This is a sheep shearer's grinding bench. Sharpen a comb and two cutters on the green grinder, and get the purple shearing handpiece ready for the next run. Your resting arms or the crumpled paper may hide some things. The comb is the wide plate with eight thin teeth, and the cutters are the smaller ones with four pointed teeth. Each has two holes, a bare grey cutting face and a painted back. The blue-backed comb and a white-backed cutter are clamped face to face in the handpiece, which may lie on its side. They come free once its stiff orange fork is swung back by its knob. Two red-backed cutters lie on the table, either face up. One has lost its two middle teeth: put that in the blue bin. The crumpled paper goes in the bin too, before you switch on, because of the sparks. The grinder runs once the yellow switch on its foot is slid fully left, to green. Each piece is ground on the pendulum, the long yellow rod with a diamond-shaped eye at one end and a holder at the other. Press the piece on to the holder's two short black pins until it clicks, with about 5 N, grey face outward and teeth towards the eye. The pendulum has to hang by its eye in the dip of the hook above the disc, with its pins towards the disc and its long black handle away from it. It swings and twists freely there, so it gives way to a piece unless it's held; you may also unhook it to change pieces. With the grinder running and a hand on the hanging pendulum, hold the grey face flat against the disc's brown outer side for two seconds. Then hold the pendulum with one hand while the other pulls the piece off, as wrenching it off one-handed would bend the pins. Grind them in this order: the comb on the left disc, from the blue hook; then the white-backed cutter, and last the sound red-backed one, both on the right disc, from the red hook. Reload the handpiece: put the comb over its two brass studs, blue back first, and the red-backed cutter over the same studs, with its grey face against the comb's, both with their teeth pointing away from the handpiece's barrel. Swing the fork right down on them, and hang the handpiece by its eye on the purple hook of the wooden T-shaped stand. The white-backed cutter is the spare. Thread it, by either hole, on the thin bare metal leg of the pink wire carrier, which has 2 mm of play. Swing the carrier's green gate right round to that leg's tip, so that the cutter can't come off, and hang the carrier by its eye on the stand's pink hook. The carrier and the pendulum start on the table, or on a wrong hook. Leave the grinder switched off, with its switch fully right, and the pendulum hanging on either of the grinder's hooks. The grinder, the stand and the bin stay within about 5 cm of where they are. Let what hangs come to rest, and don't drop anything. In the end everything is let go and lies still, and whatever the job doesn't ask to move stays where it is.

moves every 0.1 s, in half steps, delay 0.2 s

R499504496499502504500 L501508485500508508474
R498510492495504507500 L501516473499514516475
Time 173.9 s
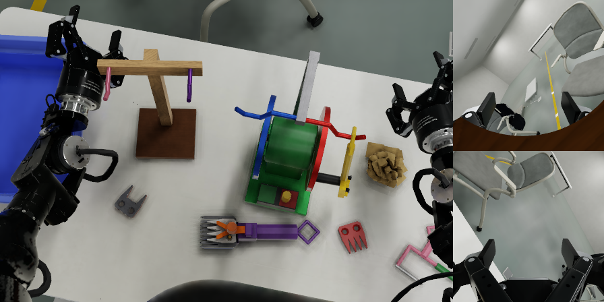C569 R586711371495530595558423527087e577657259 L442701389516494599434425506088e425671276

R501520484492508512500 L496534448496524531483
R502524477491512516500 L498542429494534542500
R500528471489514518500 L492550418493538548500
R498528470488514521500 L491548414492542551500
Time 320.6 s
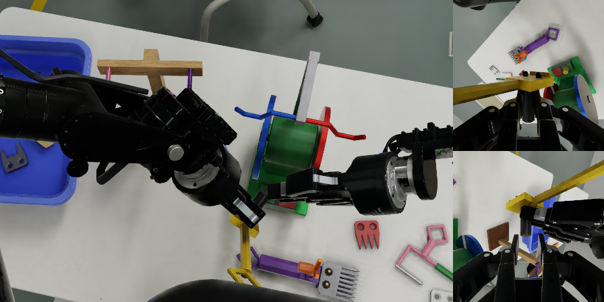C569 R515680304421561509439421495029e604614256 L509687297540591487561464429017e434595298

hold
hold
hold
hold
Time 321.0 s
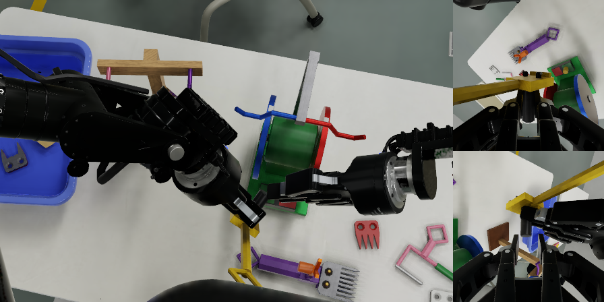C569 R515680304421561509439421495029e604614256 L509687297540591488561464429017e434595298

hold
hold
hold
hold
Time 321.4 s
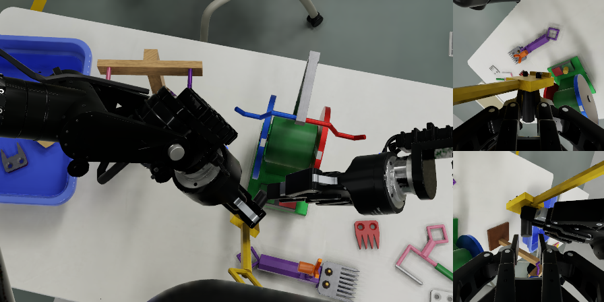C569 R515680304421561509439421495029e604614256 L509687297540591488561464429017e434595298

hold
hold
hold
hold
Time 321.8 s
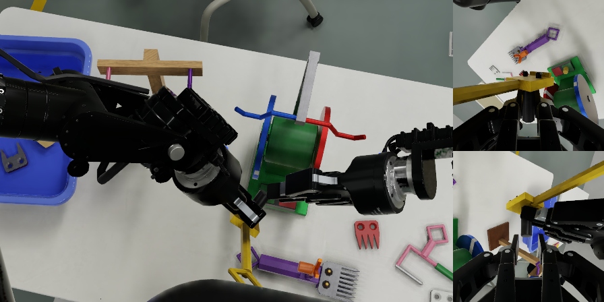C569 R515680304421561509439421495029e604614256 L509687297540591488561464429017e434595298

hold
hold
hold
hold
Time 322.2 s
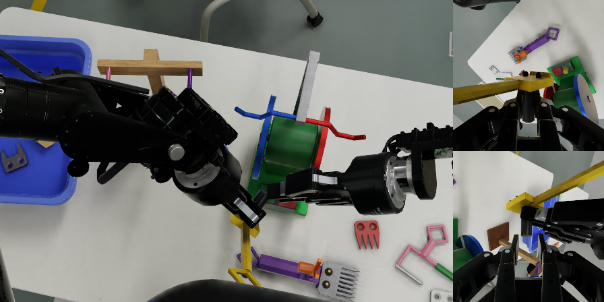C569 R515680304421561509439421495029e604614256 L509687297540591488561464429017e434595298

hold
hold
hold
hold
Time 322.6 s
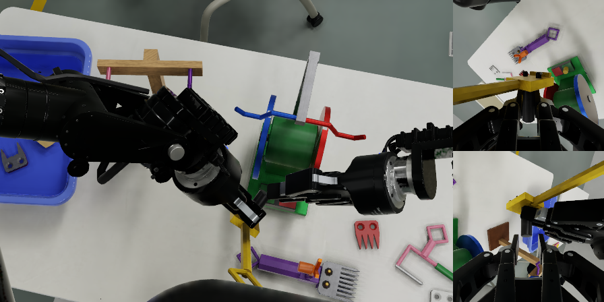C569 R515680304421561509439421495029e604614256 L509687297540591488561464429017e434595298

hold
hold
hold
hold
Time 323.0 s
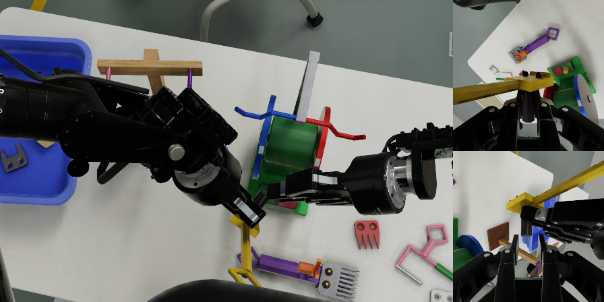C569 R515680304421561509439421495029e604614256 L509687297540591488561464429017e434595298

hold
R487512498
R475524499
R473526495500500498500
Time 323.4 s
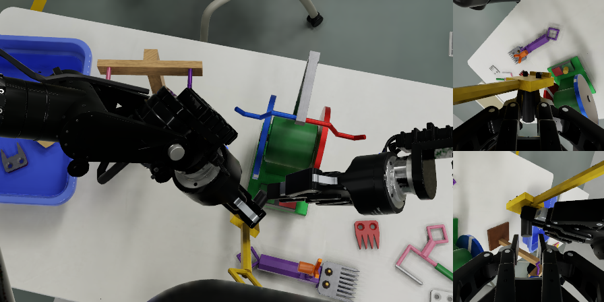C569 R515681305421561510439421495029e604615257 L509687297540591488561464429017e434595298

R476522495
R480512494
R484510493500500500500
R493504495
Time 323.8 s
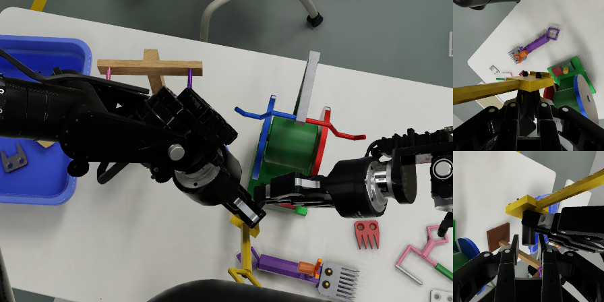C569 R511685305422561511438422495029e602617259 L509687297540591488561464429017e434595298

R497502495
hold
hold
hold
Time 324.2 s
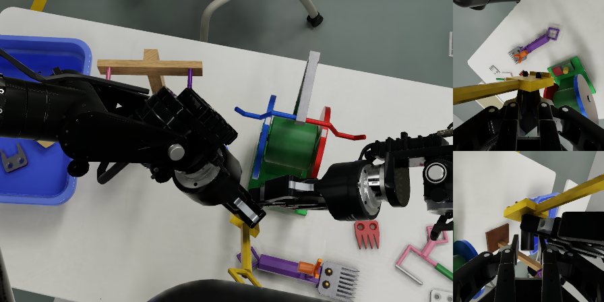C569 R509686304422561511438422495029e601618260 L509687297540591488561464429017e434595298

hold
R500500498498500500471
R500500498498500500471
R500498498500500500483
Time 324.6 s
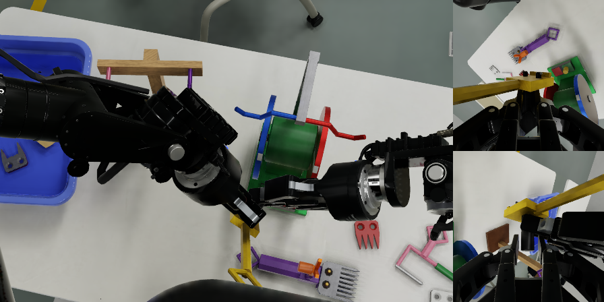C569 R509686304422561511438422495023e601618260 L509687297540591487561464429017e434595298

R500498498500500500483
R500498498500500500483
hold
hold
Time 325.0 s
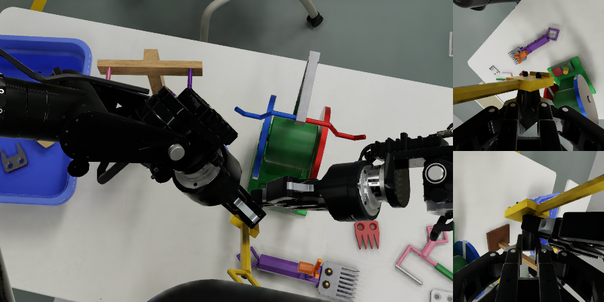C569 R509686304422562511438422495018e601618260 L509687297540591487561464429017e434595298

hold
hold
hold
hold
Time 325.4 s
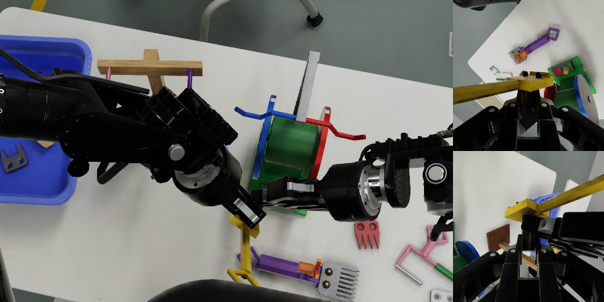C569 R509686304422562511438422495018e601618259 L509687297540591487561464429017e434595298

hold
hold
hold
hold
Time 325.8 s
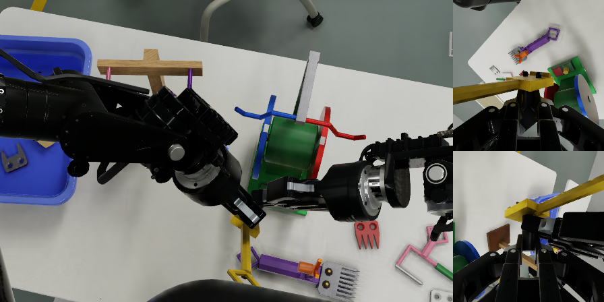C569 R509686304422562511438422495018e601618259 L509687297540591487561464429017e434595298

hold
hold
hold
L500500502500500500522
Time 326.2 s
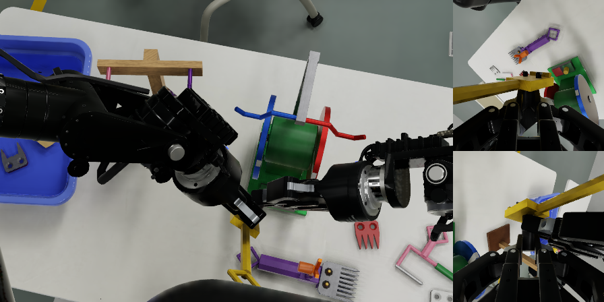C569 R509686304422562511438422495018e601618259 L509687297540591487561464429017e434595298

L500500502500500500522
L500500502500500500519
R501502506
R501502506
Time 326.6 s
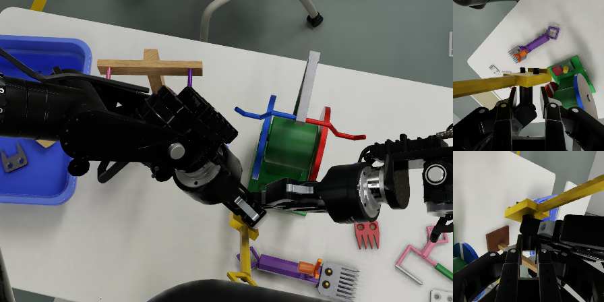C569 R509686303422561510438422495018e601618259 L509686298540591488561464429036e434595298

R501502506
hold
R506504501 L490480500
R513508502504500499490 L480460504
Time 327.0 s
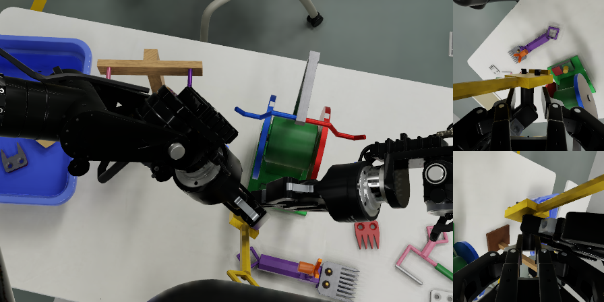C569 R509686304422562511438422495018e601618259 L509686298540591488561464429038e433595298

R552532504515502493490 L478444511
R586552503524502487490 L478442511
R612564498527504484490 L493466506504500497500
R620564498531504483490 L505492503
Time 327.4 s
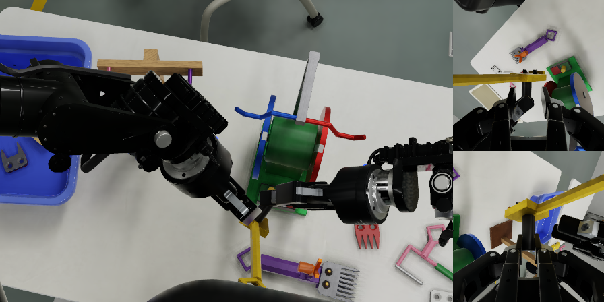C569 R515690305424563516435425488018e604619256 L505679298539591487560464429038e429592295

R627566493531504480490 L504502499
R628562488531504480490
R629558480531504480490
R631558474530504478490
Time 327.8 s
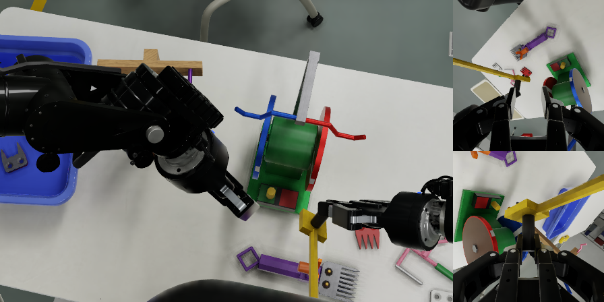C569 R539702305433567532426439472018e612620245 L505677299540591488560464428038e428590293

R628554458530500476490
R625552444527498474490
R621550431527498474490
R620548425527496474490
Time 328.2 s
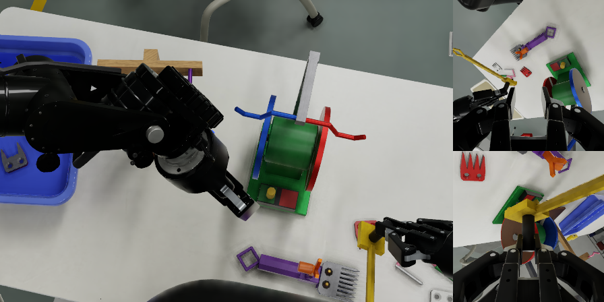C569 R564712299443567548418461458018e617621234 L505677299540591488560464428038e428590293

R612548420523496473490
R605546422521496473490
R585550434516496478490
R570556443513498481490
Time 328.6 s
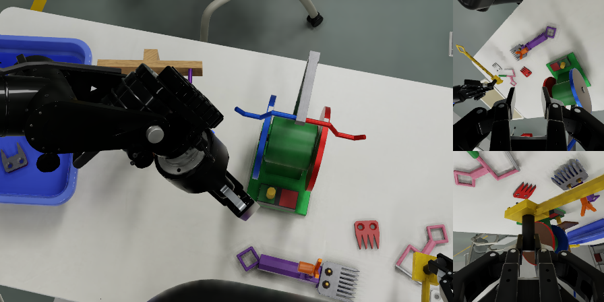C569 R585720285453565560415486449018e619622225 L505677299540591488560464428038e428590293

R538560464508498488490e492556481
R518562476e489564474
R503550485
R501540485
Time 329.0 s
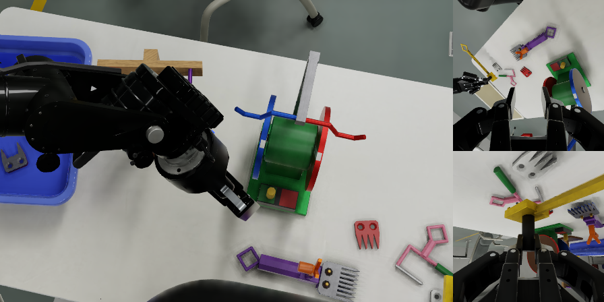C569 R598730277459564565416501446018e619630221 L505677299540591488560464428038e428590293

R497518496
R498506498
hold
hold
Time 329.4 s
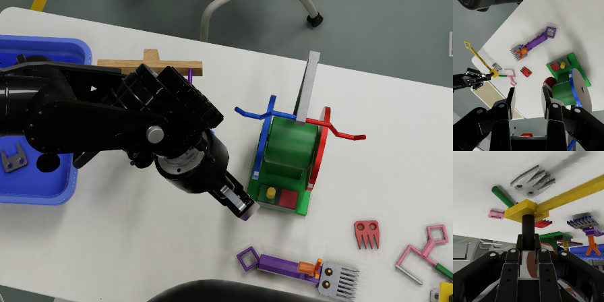C569 R598736276459565564416500446018e617637220 L505677299540591488560464428038e428590293

hold
hold
hold
hold
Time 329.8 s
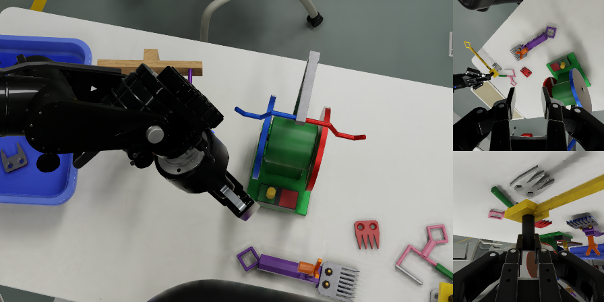C569 R598736275459565564416500446018e617637220 L505677299540591488560464428038e428590293

hold
hold
hold
hold
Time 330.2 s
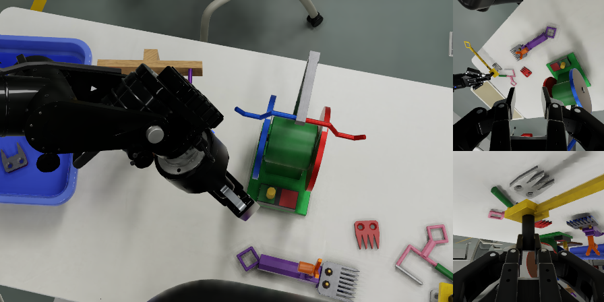C569 R598736275459565564415500447018e617637220 L505677299540591488560464428038e428590293

hold
hold
hold
hold
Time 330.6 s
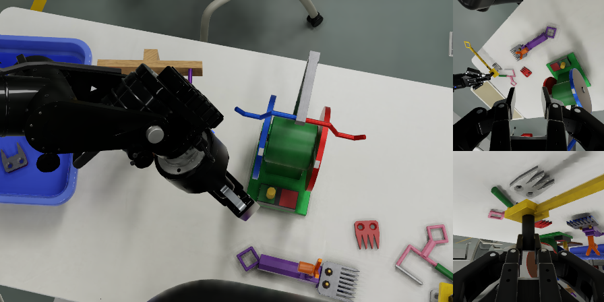C569 R598736275459565564415500447018e617637220 L505677299540591488560464428038e428590293

hold
hold
R500514502497498496490
R498528502495498495490
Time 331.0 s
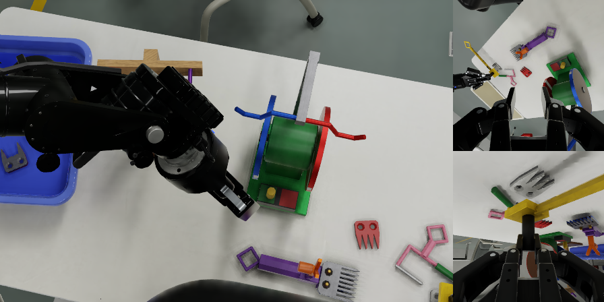C569 R598736275459565564415500447018e617637220 L505677299540591488560464428038e428590293

R496526503
R496520503e491524487
R500514498e494520481
R500514492
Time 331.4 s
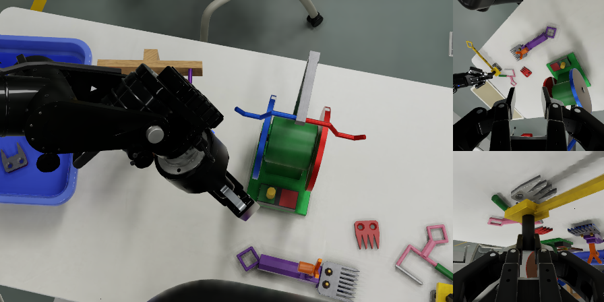C569 R598740276460567563416501446018e616639221 L505677299540591488560464428038e428590293

R498510492
R498506498
R500504500
R498504500e497510484
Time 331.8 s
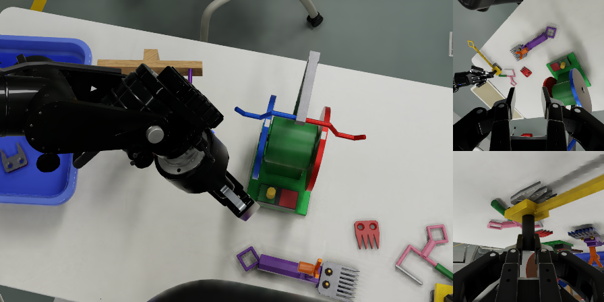C569 R598743276460567563416501446018e615642219 L505677299540591488560464428038e428590293

R498504500e496510480
R500508492
R499508494
R498506498
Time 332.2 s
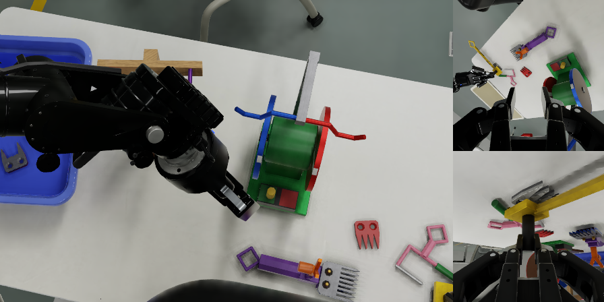C569 R598743276460567563416501446018e614644217 L505677299540591488560464428038e428590293

R498508498
R500510498
R500508498e493514487
R498508498e493514485
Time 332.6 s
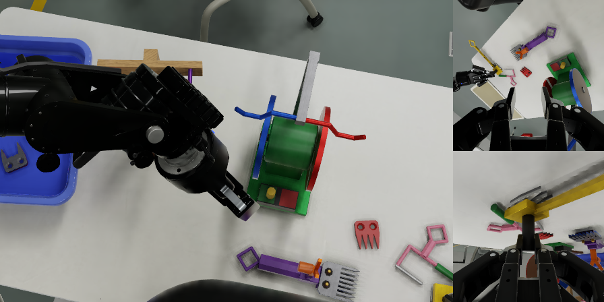C569 R598744276460567563416501446018e614645217 L505677299540591488560464428038e428590293

R498508492
R498506492
R498506492
R496506493
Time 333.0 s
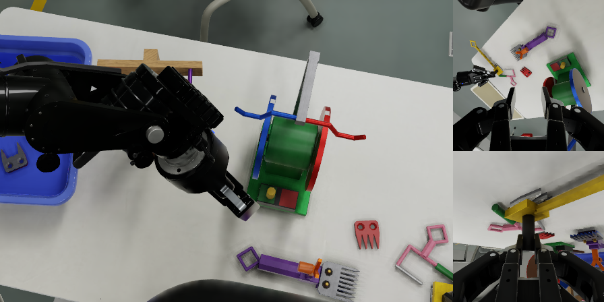C569 R598745277460566564416502446018e613647215 L505677299540591488560464428038e428590293

R496506493
R498506492
R498506492
R496506493
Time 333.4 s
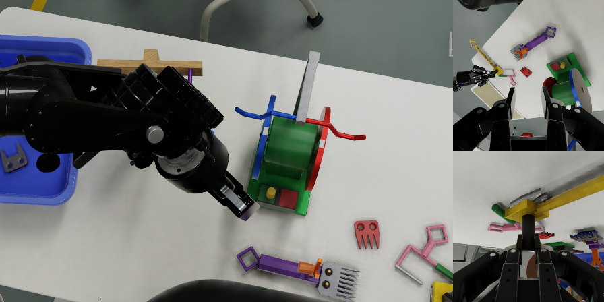C569 R598745277460566564416502446018e613647215 L505677299540591488560464428038e428590293

R496506493
R498506492
R498506492
R496506493
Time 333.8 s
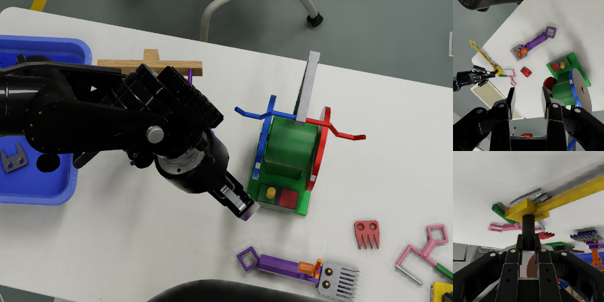C569 R598745277460566564416502446018e613647215 L505677299540591488560464428038e428590293

R496506493
R496506493
R496506493
R496506493
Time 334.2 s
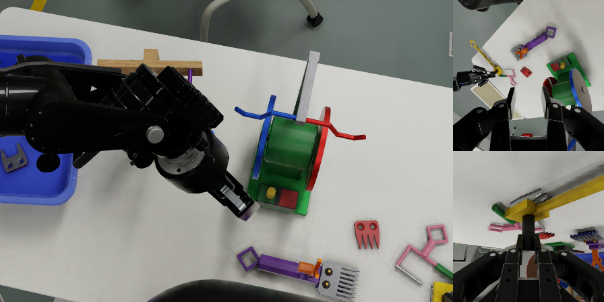C569 R598745277460566564416502446018e613647215 L505677299540591488560464428038e428590293

R496506493
R496506493
R496506493
R496506493
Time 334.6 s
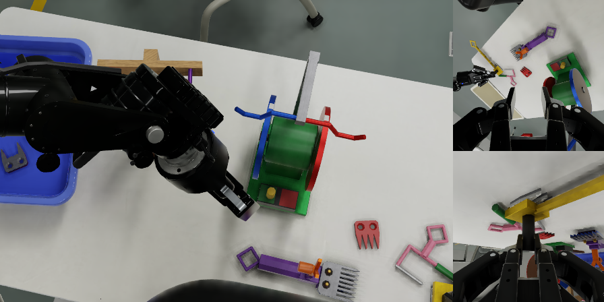C569 R598745277460566564416502446018e613647215 L505677299540591488560464428038e428590293

R496506493
R496506493
R496506493
R496506493
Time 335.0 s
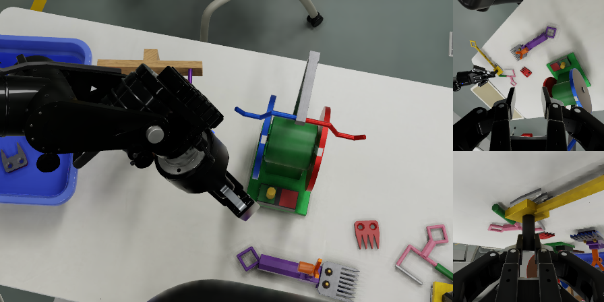C569 R598745277460566564416502446018e613647215 L505677299540591488560464428038e428590293

R496506493
R496506493
R496506493
R496506493
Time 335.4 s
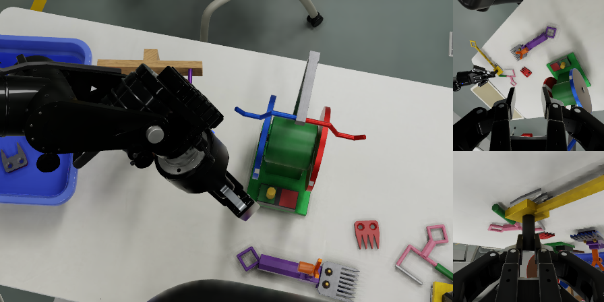C569 R598745277460566564416502446018e613647215 L505677299540591488560464428038e428590293

R496506493
R496506493
R496506493
R496506493
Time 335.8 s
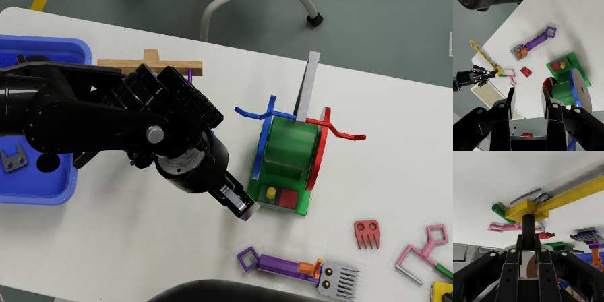C569 R598745277460566564416502446018e613647215 L505677299540591488560464428038e428590293

R496506493
R499488496 L500500498500502502523
R500470498 L502500498502502502523
R503446504 L502498498502504500515
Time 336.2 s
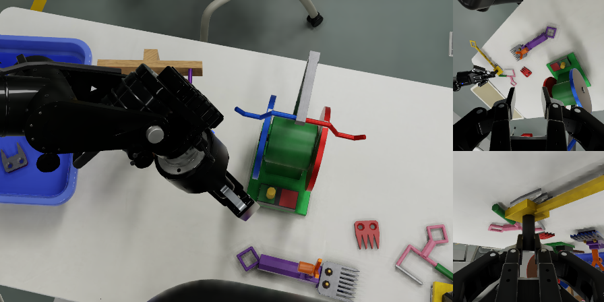C569 R598745277460566563416501446018e614645215 L505677299540591488560464428042e428590293

R504432507500502500490 L501496496502506500500
R497438515496512509490 L499496494504506499500
R491448524491522516490 L501496494506508499500
R478468535486528523490 L503494493506508499500
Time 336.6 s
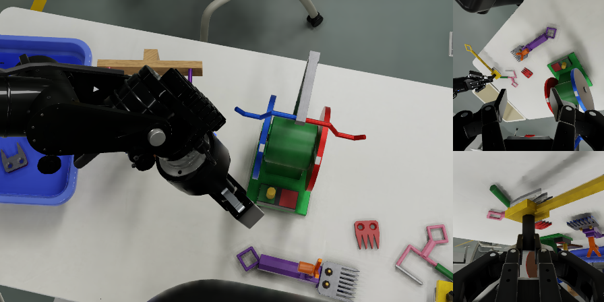C569 R597735277460567563415499448018e617637213 L505677298540591488558465426061e428590293

R472482544483534528490 L503494493506508501500
R466492552481540537490 L502494491508510500500
R460498555480542541490 L502496491508512500500
R460500555480540543490 L502496489508512498500
